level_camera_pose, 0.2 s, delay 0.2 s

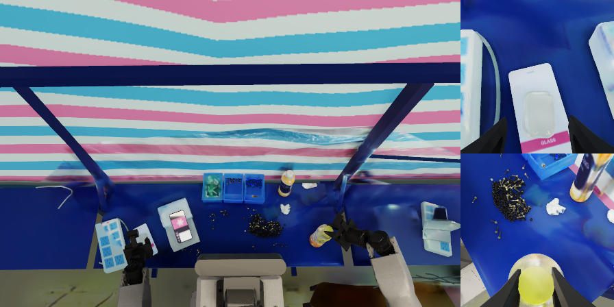R 380 1216 290, -59 70 39, 55 0 83, 27. L -382 1342 271, -18 71 68, 97 1 25, 54. Camera 1421, 0 89 46, 100 0 0
R595804323441570539555500583027 L405836318482571568597501525054

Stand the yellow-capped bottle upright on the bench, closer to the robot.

R595804323442571540556499583056 L405836318482571568597501525056
